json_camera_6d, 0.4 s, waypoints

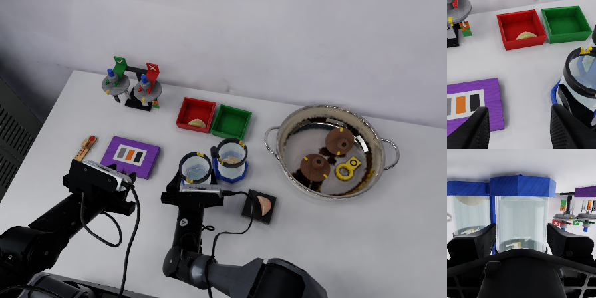R -67 61 794, 6 -76 65, -100 -4 4, 72. L -205 52 652, 34 -41 84, 91 37 -19, 39. Camera 796, 0 -48 -88
{"right": {"position": [-0.067, 0.061, 0.794], "rotation": [0.008, 0.647, 0.762, -0.998, -0.037, 0.042], "gripper": 0.072}, "left": {"position": [-0.205, 0.052, 0.652], "rotation": [0.230, -0.835, -0.500, 0.910, 0.366, -0.193], "gripper": 0.039}}

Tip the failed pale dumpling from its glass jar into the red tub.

{"right": {"position": [-0.066, 0.062, 0.801], "rotation": [0.002, 0.687, 0.727, -0.998, -0.044, 0.045], "gripper": 0.032}, "left": {"position": [-0.205, 0.051, 0.652], "rotation": [0.230, -0.835, -0.501, 0.910, 0.367, -0.193], "gripper": 0.040}}
